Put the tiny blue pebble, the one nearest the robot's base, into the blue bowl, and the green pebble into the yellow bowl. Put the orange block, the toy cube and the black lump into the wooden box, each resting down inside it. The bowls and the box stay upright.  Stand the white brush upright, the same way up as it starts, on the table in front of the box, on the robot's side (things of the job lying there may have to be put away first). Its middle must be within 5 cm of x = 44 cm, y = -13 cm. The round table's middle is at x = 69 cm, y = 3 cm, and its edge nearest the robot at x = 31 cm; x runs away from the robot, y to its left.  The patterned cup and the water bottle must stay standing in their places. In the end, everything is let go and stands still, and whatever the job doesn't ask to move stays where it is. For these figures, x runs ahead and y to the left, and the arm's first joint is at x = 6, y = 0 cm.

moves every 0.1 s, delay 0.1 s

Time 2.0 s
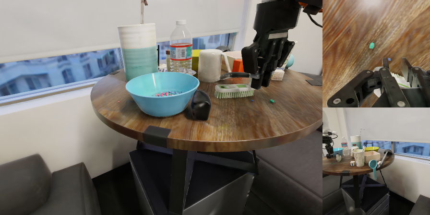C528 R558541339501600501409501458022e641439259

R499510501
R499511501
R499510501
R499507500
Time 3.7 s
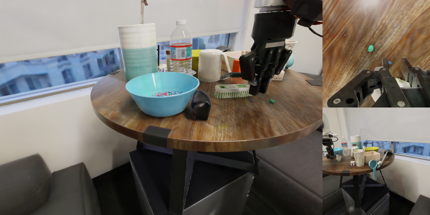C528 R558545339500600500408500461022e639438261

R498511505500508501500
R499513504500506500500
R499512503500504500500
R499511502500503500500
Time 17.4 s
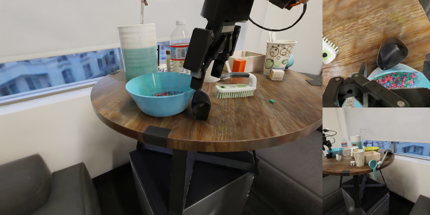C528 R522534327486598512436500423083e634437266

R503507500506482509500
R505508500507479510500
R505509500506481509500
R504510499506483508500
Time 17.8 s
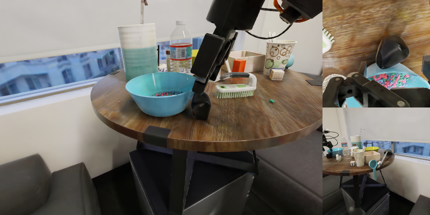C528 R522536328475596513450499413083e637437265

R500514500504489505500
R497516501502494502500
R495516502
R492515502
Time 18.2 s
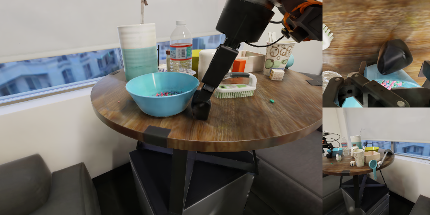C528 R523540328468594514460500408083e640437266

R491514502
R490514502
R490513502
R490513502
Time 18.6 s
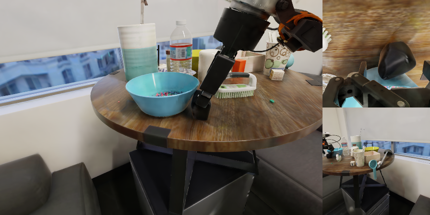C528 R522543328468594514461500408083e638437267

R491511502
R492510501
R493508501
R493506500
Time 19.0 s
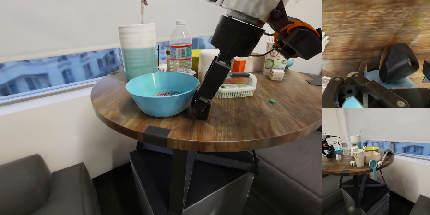C528 R521545329468594513461500408083e636437269

R494505500
R494504500500499500460
R494503500500499500460
R494504500500499499460
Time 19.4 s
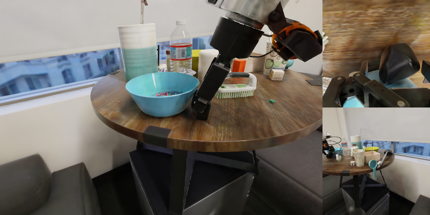C528 R520546329467594514461500408070e635437269

R495503500500499499460
R495502500500500499460
R496501500500500500460
R497501500500500499460
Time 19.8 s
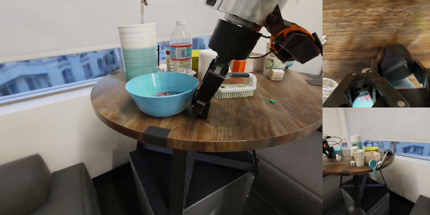C528 R520546329468594513461500408053e634436270

R498501501500500499460
hold
hold
R502501502
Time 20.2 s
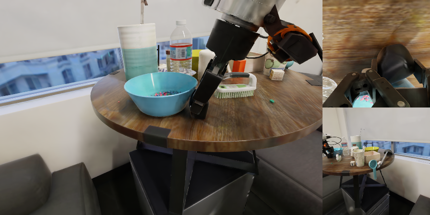C528 R519546329468594513462500408053e634436270

R502501502
R503501502
R503501501
R503501501
R503501501
R503501501
R503501501
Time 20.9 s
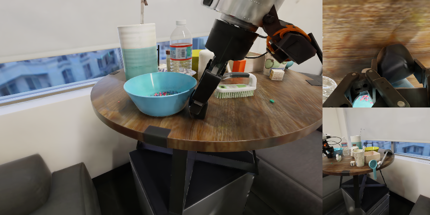C528 R519546329468594513462500408053e633436270

R503501501
R503501501
R503501501
R502501500
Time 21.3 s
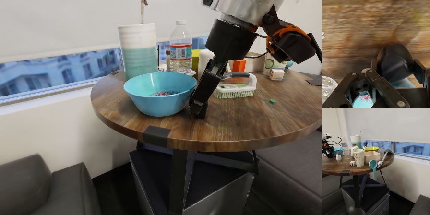C528 R519546329468594513461500408053e633436270

R502501499
R502501499
R502501499
R502491499
R502481499
R501466499
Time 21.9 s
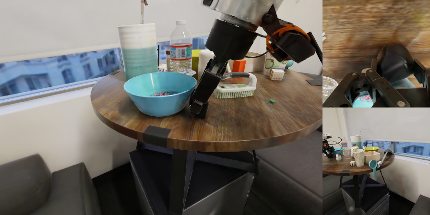C528 R519546329469594513461500408053e633436270

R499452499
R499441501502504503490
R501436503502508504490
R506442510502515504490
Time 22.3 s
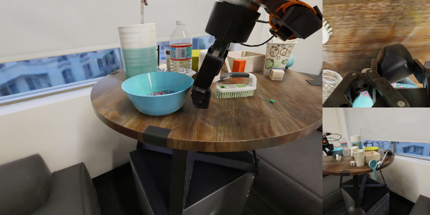C528 R520538330472595512460500409053e636437268

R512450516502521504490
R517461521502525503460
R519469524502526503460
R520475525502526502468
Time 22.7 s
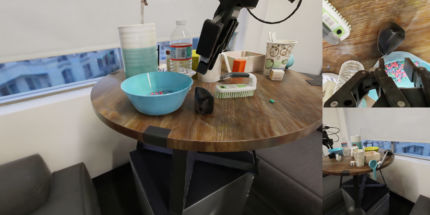C528 R524527336474595519441500419029e640438262

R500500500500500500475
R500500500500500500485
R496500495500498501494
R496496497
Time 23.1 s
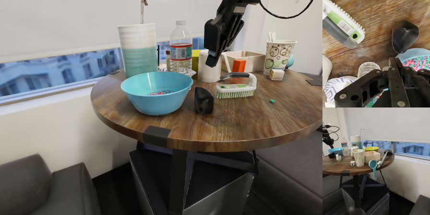C528 R528526340478595522432501426000e639438261

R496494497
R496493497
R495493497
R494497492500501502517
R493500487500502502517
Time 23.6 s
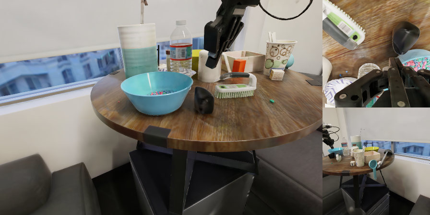C528 R528527340478595521432501426002e639438261

R493504482499503501532
R493507480498504501523
R495506484499503501515
R496506485498503501524
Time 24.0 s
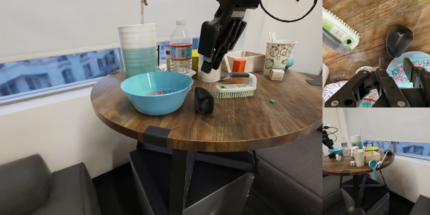C528 R527528337479596521430501429033e639438260

R496505486498503501518
R495505487498503501515
R495504488498502501505
R495504488498502501515
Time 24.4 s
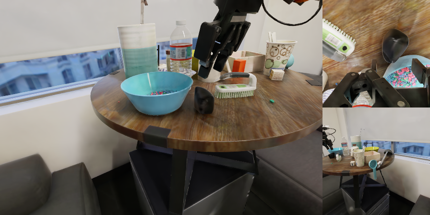C528 R526530334481596521427500431054e638438260

R496505488498502500515
R496505487498502500514
R496505488
R496503490
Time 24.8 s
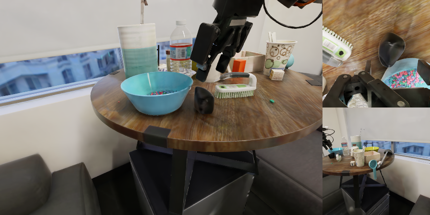C528 R526531332482596521426500433070e638438260

R497502493
R497501494
R497500495
R497500495
R497500495
R497500495
R498500496
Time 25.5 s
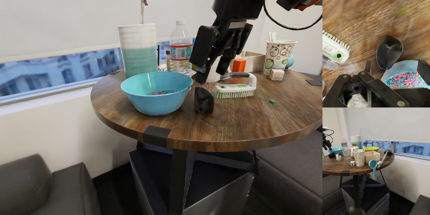C528 R526532331482596520426500433070e637438260

R498499497
R499499498
R499499498
hold
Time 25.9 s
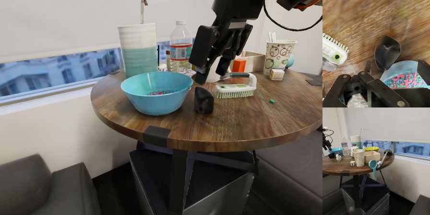C528 R525532330482596520425500433070e637438260

hold
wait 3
R501506503
R502512505
R502521507500500499500
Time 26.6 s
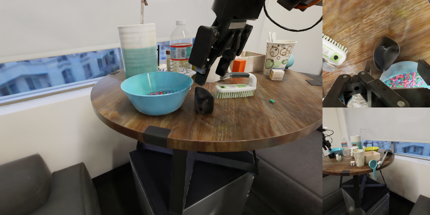C528 R525533330482596520426499433070e637438260

R501526509
R499523509
R497521510
R496519511
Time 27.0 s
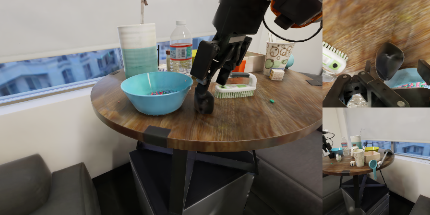C528 R526538330482597519425499433070e636438261

R496517511
R497515511
R497514511
R497513511
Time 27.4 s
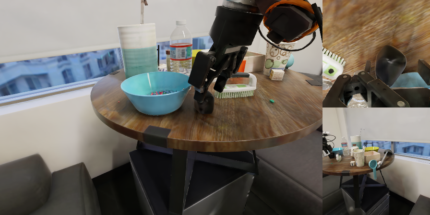C528 R525542331482597518425498433070e634437264

R497513511
R498511510
R498510509
R499508508
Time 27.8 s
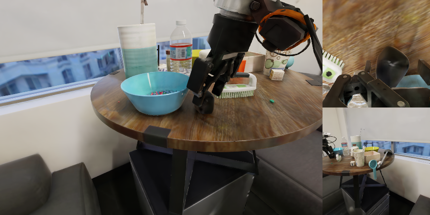C528 R525545331482597517426498433070e632437265

R499506508
R499505508
R499504508503501499460
R499504508503501499460
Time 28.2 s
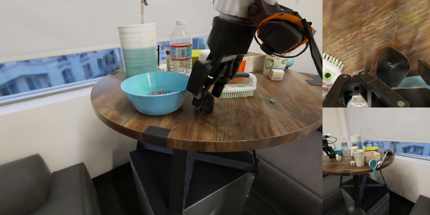C528 R524546331482597517426498433068e631437266

R499504507502501499460
R499503506501501499460
R500503504501500500460
R500502503500500500460
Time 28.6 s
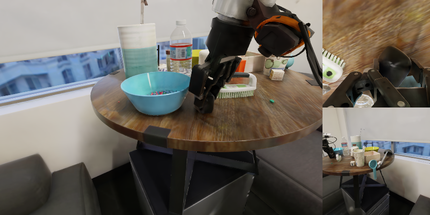C528 R524546333482596519425500433048e631437266

R500502502500500500460
R500502501
R500502500
R500502500
R500502500
R500502500
R500502500
R500502500
R500502500
R500502500
R500502500
R500502500
R500502500
R504494499
R508485497
R510470498499502499490
R512456499498503498490
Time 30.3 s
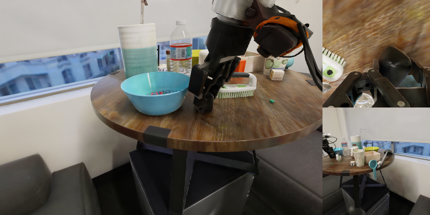C528 R524546333482596520425500434048e631437266

R513445505498505498490
R514440509497506499490
R516444515497506499490
R518449519496506499490
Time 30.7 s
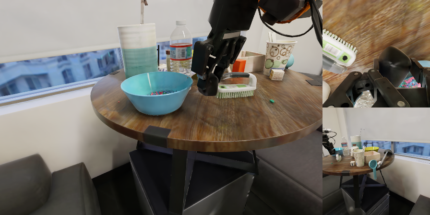C528 R527535337485597520422501437048e634437263

R519456524496506499490
R521461528496505498490
R522466531496505498490
R523469532495504498490
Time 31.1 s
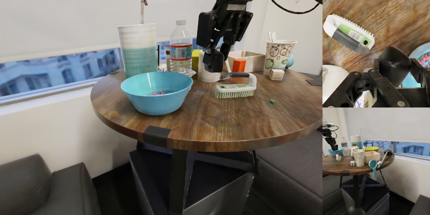C528 R532525346488597519417501444048e635438263

R523474534495504498490
R522477535495503498490
R522481535495503498490
R522483535495503498490
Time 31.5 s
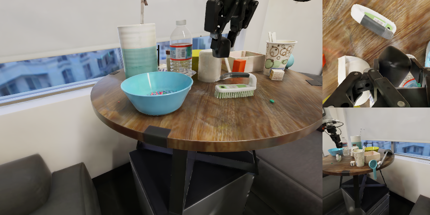C528 R541519359491598517413500451048e633437266

R522484535495503498490
R523485535495503498490
R524486534495504498490
R524487534495504498490
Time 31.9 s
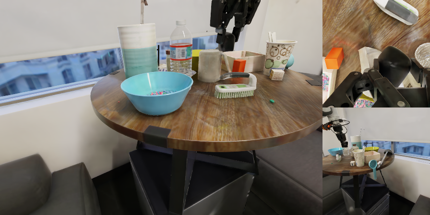C528 R547518370493599515410500457048e631436270

R525489534494503498490
R525490533494503499490
R525491533494503499490
R526492533495503499490
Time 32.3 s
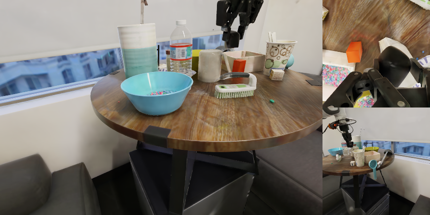C528 R556518382496599512407500463048e629436276

R526492532495503499490
R526493532495503499490
R526494531495503499490
R527495531495503499490
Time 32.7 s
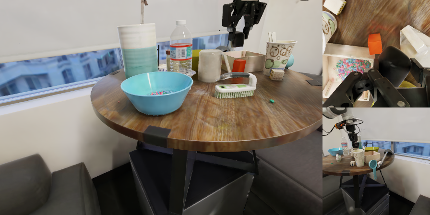C528 R566520394498600509404500471048e626436284

R527497531495503499490
R527498530494503499490
R527499530494503500490
R527500530495503500490
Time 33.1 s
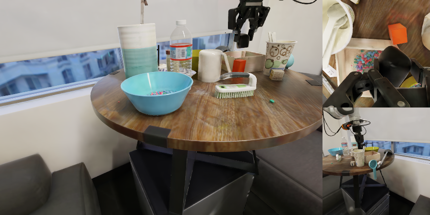C528 R576523405499600506403501477048e625437292

R525504528495503500490
R523507526495503500490
R514515517495502500490
R506519510496500501490
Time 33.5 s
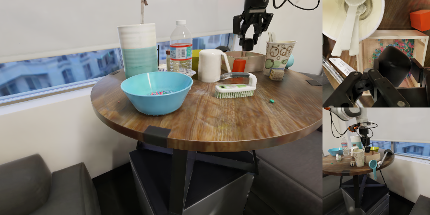C528 R585529413501600503401501484048e623439299

R498516504497498501490
R494512502499498502490
R493509501500497502490
R494506499501497503490
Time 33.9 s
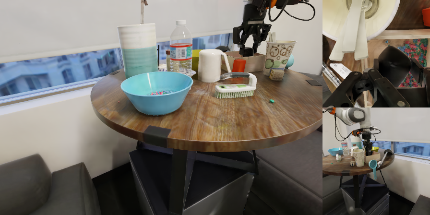C528 R586536415502600499401502484048e622441304

R494505498501497503490
R495501497501498503490
R495499497501498503490
R495498497501498503490
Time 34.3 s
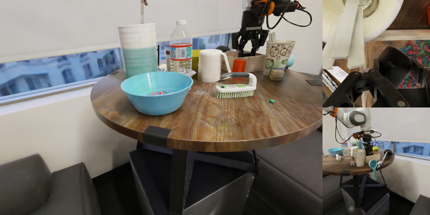C528 R586541415502600500401502484048e622441305

R495499497501498503490
R495500497500498502490
R495499497500498502490
R495499497500498502490
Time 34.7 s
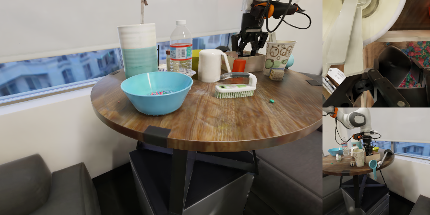C528 R586542415502600500401502484048e621441306

R495499497500498502490
R495498497500498502490
R495498497500498502490
R495498497500498502490
R495498497500498502490
R495498497500498502490
R495498497
R496498496
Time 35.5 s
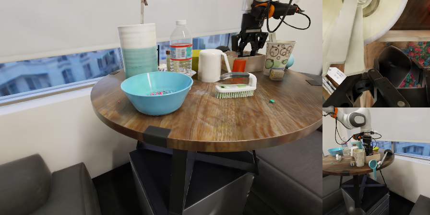C528 R585543415501600500402501482048e621441306

R497498496
R498498496
R499498497
R501498497
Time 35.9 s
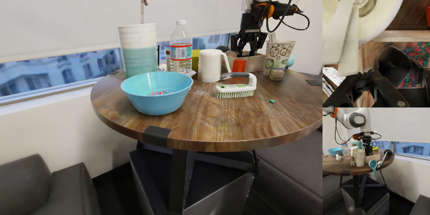C528 R584542415500600500402500482048e621441305

R501498498
R502498499
R502498500
R501499500
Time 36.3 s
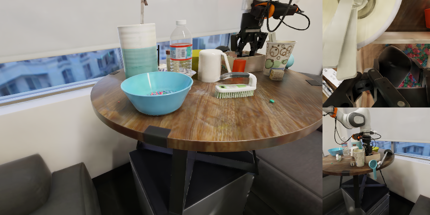C528 R584542414500600500402500482048e621441305

hold
R501499500
R501499500
R501499500
R501499500
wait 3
R501499501500500500514
R501499500500500500509
R501499500500500500509
hold
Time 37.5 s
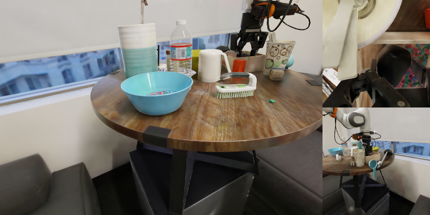C528 R584542414500600500402500482056e622441305

hold
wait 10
R503491501
R506482501
R506469501501502500500
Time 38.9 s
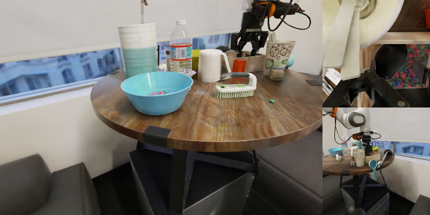C528 R585542414500600500402500482057e622441304

R505458501503503501500
R502452499505505501500
R500450496506507501500
R498451492506509500500
